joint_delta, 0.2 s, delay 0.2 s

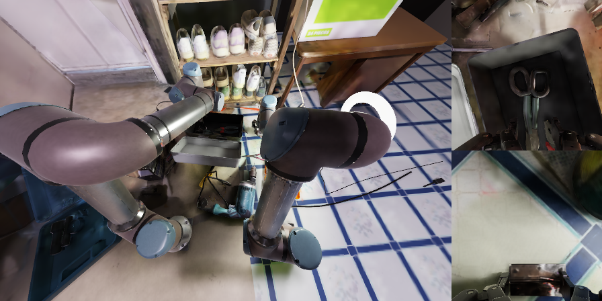R joints 84 -58 103 -139 -93 -145, 630 -201 10, 7 -4 -100, -64 -77 -1, 63. L joints 70 -68 91 -113 -89 92, 630 181 154, 0 1 -100, 93 -36 0, 45. Camera 77 -3 770, 47 5 -88, 5 -100 -3

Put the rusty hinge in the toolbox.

R500496499506498500441
